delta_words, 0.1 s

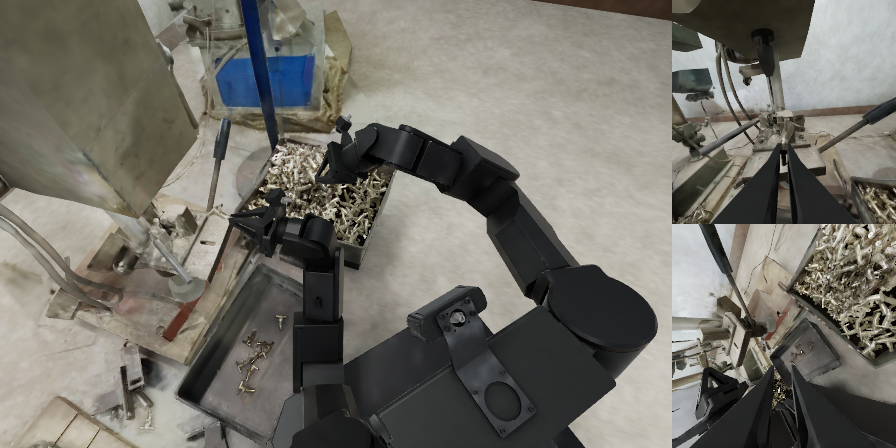R -31 579 516, -69 72 9, 71 64 30, 19. L -201 561 388, -98 -7 21, 20 13 97, 8. Camera 1146, 0 83 56, 100 0 0

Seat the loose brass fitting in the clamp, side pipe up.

R right 0 tipaway 0 open 1 L left 28 up 6 near 10 tipaway 2 ccw 9 tipright 4 close 8
